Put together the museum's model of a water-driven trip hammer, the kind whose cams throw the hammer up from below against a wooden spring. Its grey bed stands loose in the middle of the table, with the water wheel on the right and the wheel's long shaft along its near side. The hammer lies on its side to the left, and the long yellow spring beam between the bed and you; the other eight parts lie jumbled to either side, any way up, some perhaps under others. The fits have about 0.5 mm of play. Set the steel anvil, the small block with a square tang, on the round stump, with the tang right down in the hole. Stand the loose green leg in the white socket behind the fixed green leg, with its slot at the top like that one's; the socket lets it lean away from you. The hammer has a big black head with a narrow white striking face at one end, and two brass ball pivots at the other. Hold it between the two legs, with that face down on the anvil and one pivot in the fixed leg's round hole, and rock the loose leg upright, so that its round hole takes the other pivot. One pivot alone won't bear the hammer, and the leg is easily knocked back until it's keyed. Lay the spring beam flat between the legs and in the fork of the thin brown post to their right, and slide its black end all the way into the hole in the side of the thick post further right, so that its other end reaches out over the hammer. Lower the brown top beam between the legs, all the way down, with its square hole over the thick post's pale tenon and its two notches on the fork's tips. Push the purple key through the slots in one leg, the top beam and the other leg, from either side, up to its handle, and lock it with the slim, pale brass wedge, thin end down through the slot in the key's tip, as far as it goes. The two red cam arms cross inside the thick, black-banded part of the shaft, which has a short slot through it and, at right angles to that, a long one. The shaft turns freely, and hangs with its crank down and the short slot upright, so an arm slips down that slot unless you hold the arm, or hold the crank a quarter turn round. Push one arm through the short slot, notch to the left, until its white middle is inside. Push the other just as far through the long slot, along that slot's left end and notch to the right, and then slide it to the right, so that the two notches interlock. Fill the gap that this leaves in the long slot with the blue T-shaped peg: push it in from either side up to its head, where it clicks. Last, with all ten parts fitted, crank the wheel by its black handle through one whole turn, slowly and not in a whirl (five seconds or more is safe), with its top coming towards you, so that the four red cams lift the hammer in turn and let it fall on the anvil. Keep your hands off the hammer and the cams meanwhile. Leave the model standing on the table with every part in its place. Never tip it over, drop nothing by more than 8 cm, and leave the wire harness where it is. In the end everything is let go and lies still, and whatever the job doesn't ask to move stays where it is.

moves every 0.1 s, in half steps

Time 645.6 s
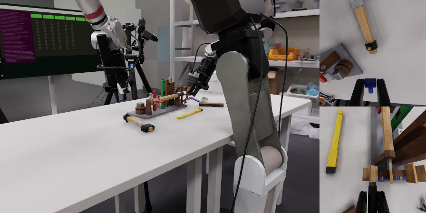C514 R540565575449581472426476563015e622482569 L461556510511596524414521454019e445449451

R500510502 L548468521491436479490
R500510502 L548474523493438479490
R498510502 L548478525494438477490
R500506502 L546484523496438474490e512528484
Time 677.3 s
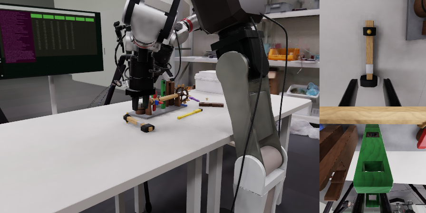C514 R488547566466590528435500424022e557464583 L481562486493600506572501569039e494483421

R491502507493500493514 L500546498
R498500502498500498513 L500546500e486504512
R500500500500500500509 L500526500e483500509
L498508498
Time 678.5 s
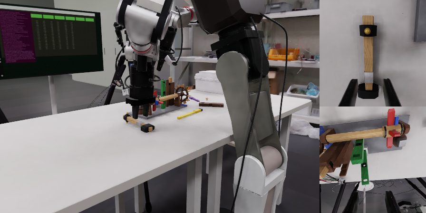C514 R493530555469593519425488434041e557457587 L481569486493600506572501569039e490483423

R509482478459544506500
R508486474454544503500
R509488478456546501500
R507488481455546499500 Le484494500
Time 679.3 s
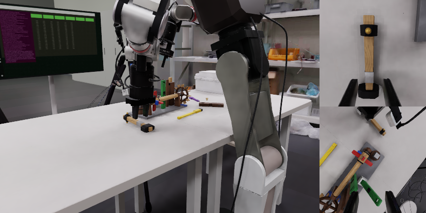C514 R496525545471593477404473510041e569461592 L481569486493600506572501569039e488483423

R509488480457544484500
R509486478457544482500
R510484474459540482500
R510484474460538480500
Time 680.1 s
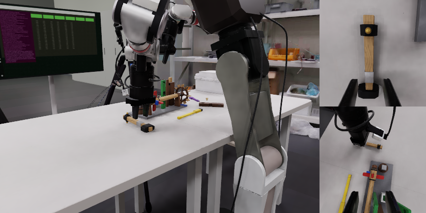C514 R499521539473585454414500550041e575465591 L481569486493600506572501569039e487483423

hold
hold
L498510498502502500490
L495520497502506500490
L497526492500504500494
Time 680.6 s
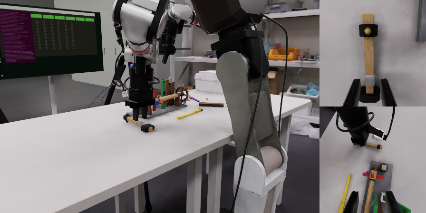C514 R499521539474585454414500550042e575465591 L481572486493600507573500568030e487483423

L499526496
L500526500
L500526500
L500520500
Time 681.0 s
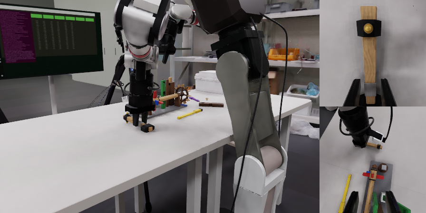C514 R499521539474585454414500550042e575465591 L481577486493600507573500568030e488484425

L500514500
L500506502
hold
L500502500500502500478
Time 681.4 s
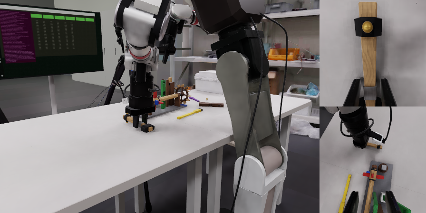C514 R499521539474585454414500550042e575465591 L481578486493600507574500568025e488484425

L500502500500502500478
L500500500500500500488
L500500500500500500491
L500500500500500500491
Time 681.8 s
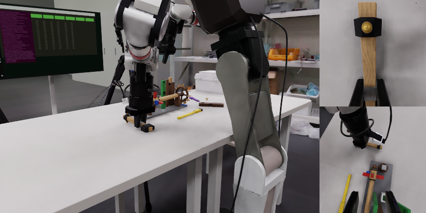C514 R499521539474585454414500550042e575465591 L481578486493600507574500567018e488484425

L500500500500500500491
L500488500
L500476500
L498452498
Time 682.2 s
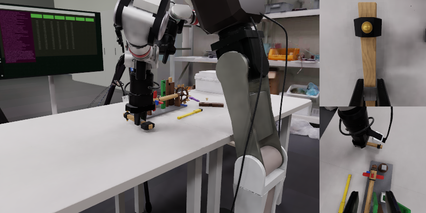C514 R499521539474585454414500550042e575465591 L481575486493600507574500567018e488483424

L500434498
L498456500
L500486502
hold
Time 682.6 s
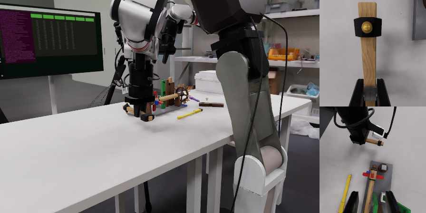C514 R499521539474585454414500550042e575465591 L481568486493600507574500567018e485480421

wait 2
L507494505520516487490
L514488510538532472490
L507486505544536473490
L503486506547536478490
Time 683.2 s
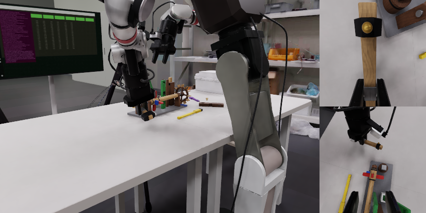C514 R499521539474585454414500550042e575465591 L484565489515593534584470544018e478471416

L509490503546536483490
L512494500532528487490e459468508
L502496502525520494490e486490504
L492496503518510497490
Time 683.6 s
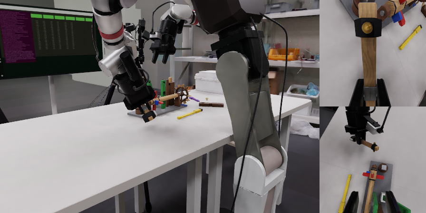C514 R499521539474585454414500550042e575465591 L486564490531581550588455518018e471464416

L492498501518510499490
L501494504524514500490
L507494505532520499490
L503494506526516500490
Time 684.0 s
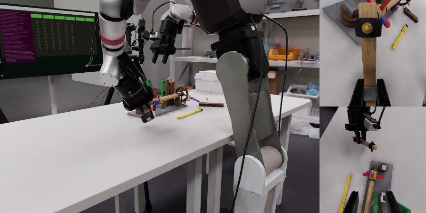C514 R499521539474585454414500550042e576466591 L487562491538570560589454497018e478469414

R497506458479502521500 L501492508533518505490
R495514416458504541500 L507486509547530513490
R508528396471504523500 L510486511548530523490
R507528390492502503500 L508484513545528531490
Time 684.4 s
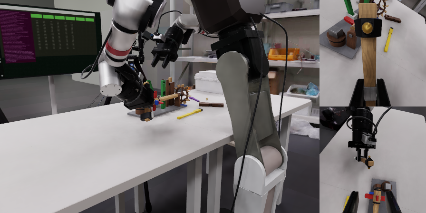C514 R498525523459570442415494553042e581475585 L489559493544555571590473465018e486475415

R503520390519496481500 L514482514538528539490
R507522404539494462500 L517480516531526544490
R495502444527492480500 L512486510516514528490
R497500482508496497500e477504481 L503494504505502507490
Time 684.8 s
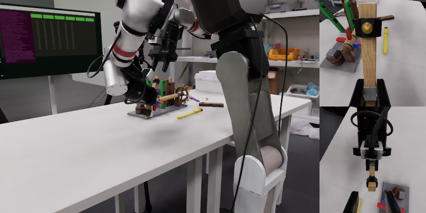C514 R498528508473585454413500550042e565477577 L491556495543552574586500450018e491476413

R501504504e505508495
hold
hold
hold
R496520488
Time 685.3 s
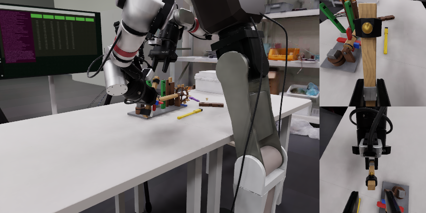C514 R498528508473585454414500550042e565478576 L491556495543552574587501450018e492476413

R490540477502500500500
R492544477
R493536481
R492530485
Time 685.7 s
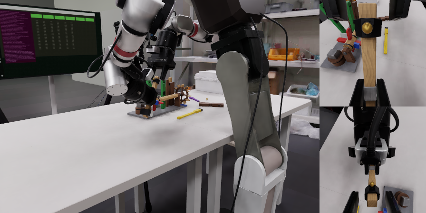C514 R496536503473585455414499550042e563481571 L491556495543552574587501450018e492476413

R494528487
R497518492
R500508498
R500502500500502500472
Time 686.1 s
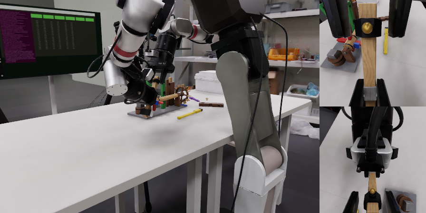C514 R495539502473585455414499550036e563482569 L491556495542552574587501450018e492476413

R500500500500502500472
R500500500500500500483
R500500500500500500489
R500500500500500500489
R500500500500500500489
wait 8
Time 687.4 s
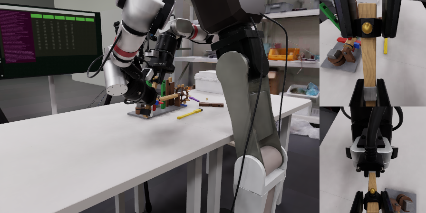C514 R495539502473585455414499551026e563482569 L491556495542552574587501450018e492476413

L500500500500500500540
L500500500500500500540
L500500500500500500533
L500500500500500500512
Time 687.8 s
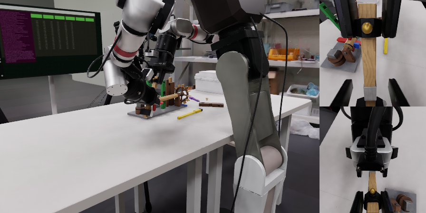C514 R495539502473585455414499551026e563482569 L491556495542552574587501450058e492476413

hold
hold
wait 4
R503498506500482514490
R508496513500462528490
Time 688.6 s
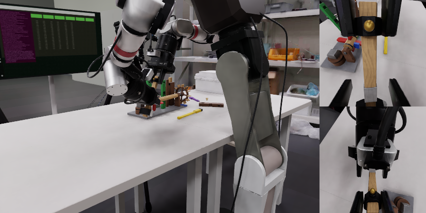C514 R496539503471583452409493542026e564481571 L491556495542552574587501450059e492476413

R511496519501458534490
R509496519502458536490
R509496519504460536490
R509498519504462536490
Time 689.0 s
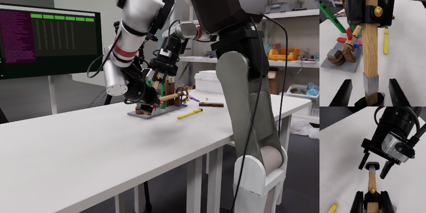C514 R498538506466576444406467512026e570478578 L491556495542552574587501450059e492476413

R511498517504462538490
R511500520506462538490
R509502521506464540490
R508504523506466541490e529494516
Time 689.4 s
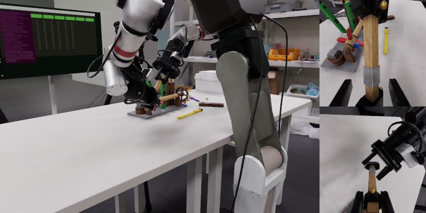C514 R500538509462567436421441485026e574475583 L491556495542552574587501450059e492476413

R512506522506468541490e532500509
R511506520504468540490
R511508520506470541490
R510508523507472543490
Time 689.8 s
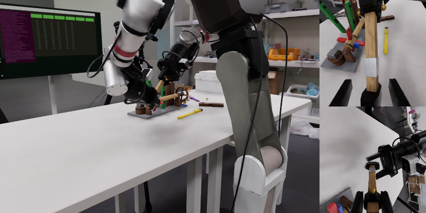C514 R502539513459558430450421464026e581476584 L491556495542552574587501450059e492476413

R510508523507474543490
R509508521507474543490
R506506513502486524490
hold
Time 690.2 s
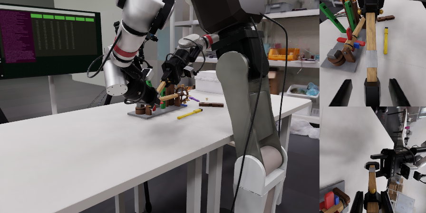C514 R504540517456551426475414456026e587481581 L491556495542552574587501450059e492476413

hold
hold
hold
L502502500500500500460
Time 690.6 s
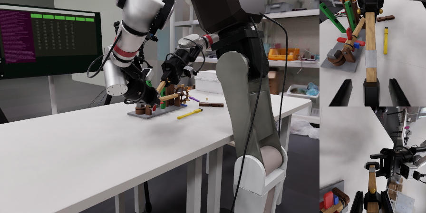C514 R504540517456550425475414456026e587481581 L491556495542552574587501450053e492476413

L504504501502498500460
L504504501502498500466
L502502500500500498486
L500500498500500500489
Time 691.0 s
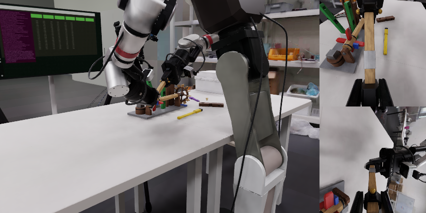C514 R504540517456550425475414456026e587481581 L492557495542551575587501450024e493477414

L500500500500500500489
L500500500500500500489
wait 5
R500500500500500500517
R500500500500500500517
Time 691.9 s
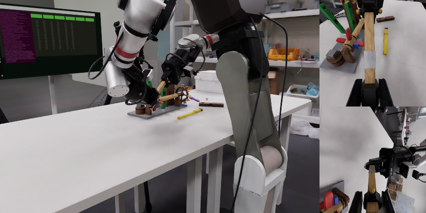C514 R504540517456550425475413457035e587481581 L492557495542551575587501450024e492477414

R500500500502500500512
hold
hold
hold
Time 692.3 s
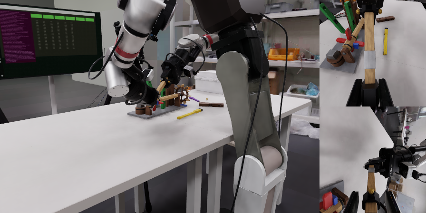C514 R504540516456551426475414456041e588480582 L492557495542551575587501450024e492477414

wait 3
R516484526
R530466550
R526468547509504493500
R516478528516506483500
